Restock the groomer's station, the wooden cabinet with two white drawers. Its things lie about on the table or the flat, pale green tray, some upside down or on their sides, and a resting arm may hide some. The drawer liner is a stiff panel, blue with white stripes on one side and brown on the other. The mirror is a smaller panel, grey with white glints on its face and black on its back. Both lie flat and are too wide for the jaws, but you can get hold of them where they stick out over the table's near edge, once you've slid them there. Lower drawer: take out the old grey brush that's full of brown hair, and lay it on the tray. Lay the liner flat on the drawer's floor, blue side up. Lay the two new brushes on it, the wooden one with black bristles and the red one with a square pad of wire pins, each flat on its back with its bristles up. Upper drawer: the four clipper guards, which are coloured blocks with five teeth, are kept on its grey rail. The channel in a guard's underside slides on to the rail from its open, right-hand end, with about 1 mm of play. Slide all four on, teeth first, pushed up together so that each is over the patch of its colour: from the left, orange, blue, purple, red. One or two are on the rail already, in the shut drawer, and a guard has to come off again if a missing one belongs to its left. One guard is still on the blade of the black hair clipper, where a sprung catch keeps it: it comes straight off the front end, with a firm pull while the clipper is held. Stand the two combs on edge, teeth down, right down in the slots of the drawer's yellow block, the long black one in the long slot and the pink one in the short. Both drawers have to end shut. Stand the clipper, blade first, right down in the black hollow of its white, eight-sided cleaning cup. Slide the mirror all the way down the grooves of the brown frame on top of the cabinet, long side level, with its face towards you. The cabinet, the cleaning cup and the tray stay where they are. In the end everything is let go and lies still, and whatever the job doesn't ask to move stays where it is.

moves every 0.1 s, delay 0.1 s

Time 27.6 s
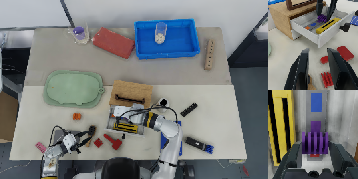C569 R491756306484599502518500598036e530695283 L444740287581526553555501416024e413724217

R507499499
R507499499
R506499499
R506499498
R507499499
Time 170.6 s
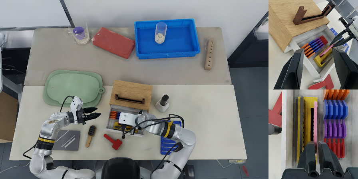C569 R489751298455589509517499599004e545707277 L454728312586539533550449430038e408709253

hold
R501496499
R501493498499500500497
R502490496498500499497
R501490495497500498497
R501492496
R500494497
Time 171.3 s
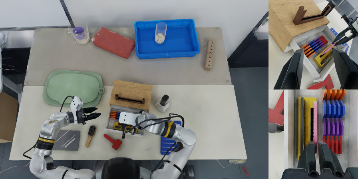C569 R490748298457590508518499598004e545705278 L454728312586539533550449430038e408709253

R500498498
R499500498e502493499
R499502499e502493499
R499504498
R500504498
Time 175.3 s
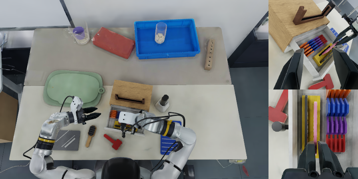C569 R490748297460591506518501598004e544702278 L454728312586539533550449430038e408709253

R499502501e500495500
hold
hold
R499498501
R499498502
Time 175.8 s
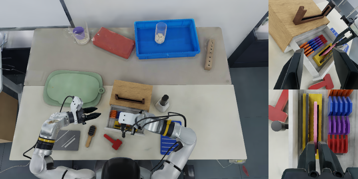C569 R490749297460591506517502598004e545701278 L454728312586539533550449430038e408709253

R500498501
hold
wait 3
R499500501
R498500501
R498501501
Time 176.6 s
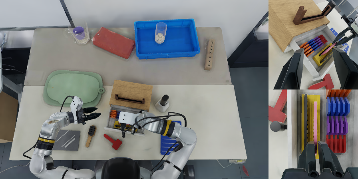C569 R490749297460591506518501598004e545701278 L454728312586539533550449430038e408709253

R499503501
R500505501
R499506501
R498507501
R498507502
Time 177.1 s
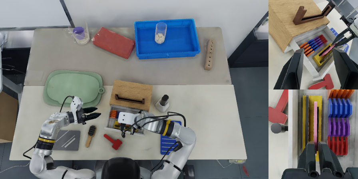C569 R489749297459591505517502599004e544702278 L454728312586539533550449430038e408709253

R499508502501501502497
R501509502501501503497
R500500500500500500497
R500500500500500500497
hold
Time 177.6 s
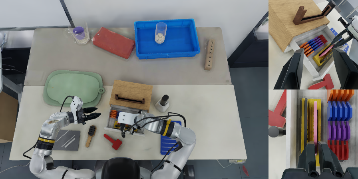C569 R488751298457590506517501599004e545703278 L454728312586539533550449430038e408709253

hold
hold
hold
R502497500500500499497
R503493500500500498497
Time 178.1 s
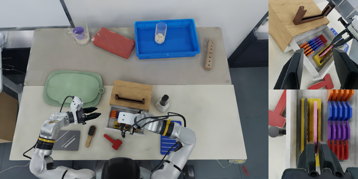C569 R488751298456590506517501598004e544703278 L454728312586539533550449430038e408709253

R505491500500501497497
R505491500500501496497
R503493499
R501495499
R500499499
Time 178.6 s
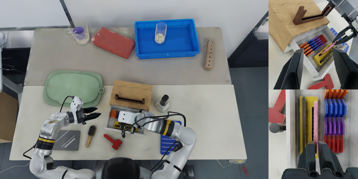C569 R490748298460591508518500598004e544701278 L454728312586539533550449430038e408709253

R500501500
R499503500
R499504500
R500503500
R500502500
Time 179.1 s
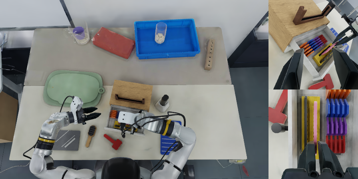C569 R490748297460591506518501598004e544701278 L454728312586539533550449430038e408709253

R500502501
R501502501
R501502501
hold
hold
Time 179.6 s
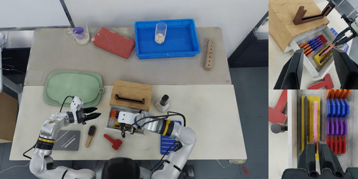C569 R490748298460592506518501598004e544701278 L454728312586539533550449430038e408709253

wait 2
R500501500
R500501501
R500503501
R500504501
R500505500
R499504500
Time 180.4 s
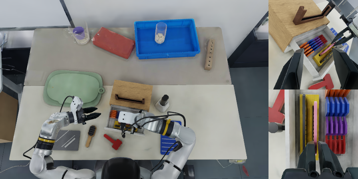C569 R490749298461592507518501598004e544701278 L454728312586539533550449430038e408709253

R498505500
R497505501
R499506501501500502497
R500506501501500504497
R500506501502499507497
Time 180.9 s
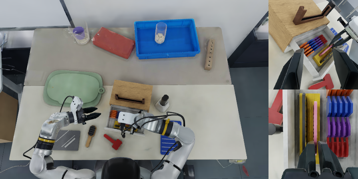C569 R489752298459591506518501598004e544703278 L454728312586539533550449430038e408709253

R500506500502499507497
R501504500502499505497
R500500500500500500497
R500500500500500500497
hold
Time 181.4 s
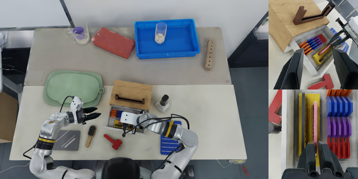C569 R489753299453588509518500598004e547705276 L454728312586539533550449430038e408709253

hold
hold
hold
R500500499500500500514 L498509489505499501470
R500500499500500500507 L495518477510497503469
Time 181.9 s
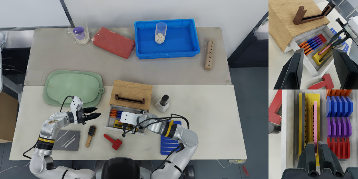C569 R489753299453588509518500598004e547705276 L454728312586539533550449430038e408709253

R500493499 L495517473516497506482
R500486500 L499507479521499508500
R500476500 L503507482521499510500
R499471499 L506510483521498512500
R499479498 L512510482520499511500
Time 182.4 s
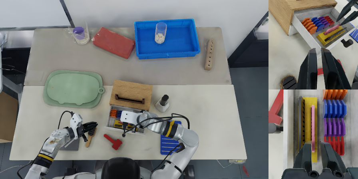C569 R490750300454588510519499598011e547703276 L451739300580543543558464427006e405708237

R499490498 L515509484518499510500
R500497499 L514508486514500508500
R500498500 L513507488510500506500
R500498500 L512507488507500505500
R499498500 L511508488505500504500
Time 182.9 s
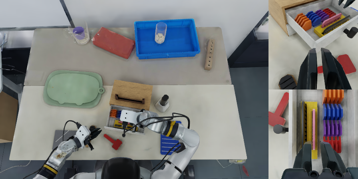C569 R490745299454588509519499598011e547701276 L455743293572542555564490423006e406711227

R499498500 L509507489503500503500
L508507491503500502500
L508507491
L508506490502500501500
L508506490502500501500
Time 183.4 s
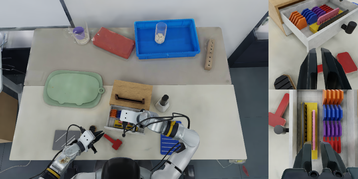C569 R490745299453588509518499598011e547700276 L458746290569542558565499424006e407713225

L507505492
L506503494
L504502495
L504501495
L503502495
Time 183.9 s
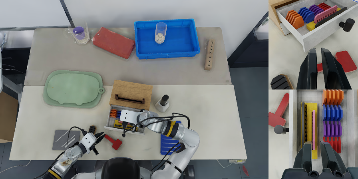C569 R490745299453588509518499598011e547700276 L460746288569542559565502424006e407714224

L503502496
L503501497
L502501498
hold
hold
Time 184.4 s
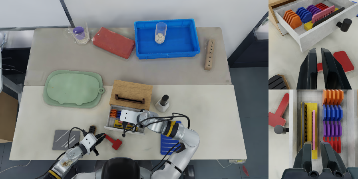C569 R490745299453588509518499598011e547700276 L460747288569542559564501423006e407714223

hold
hold
R515497501502494499540 L504500503
R529494502504489498540 L508500506499500501500
R534494503507486497536 L510500506
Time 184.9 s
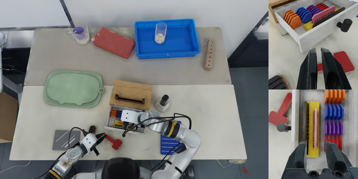C569 R492743299453588508516500599034e549699274 L461747288569542559564502423006e407714224

R535498500507484496517 L507501502
R537499500507482496506 L503502499
R532501500506485496500
R532506499507483496500
R535509499508482495500
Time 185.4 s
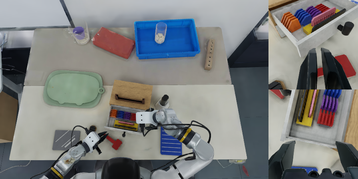C569 R508741300454589507495490599059e558696264 L463747289569543559564502423006e407716226

R539514500510480493500
R535517500510479492500 Le498494504
R532522500510479492500 Le498494504
R529523501509480491500
R527524502509480490500
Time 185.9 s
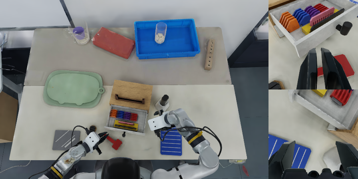C569 R523748300461592507465478591059e562698257 L463747289569543558564501423006e406714227

R525524504509481490500
R523523504508481490500
R522522505507481490500
R521520505506480489500
R520519504505480488500
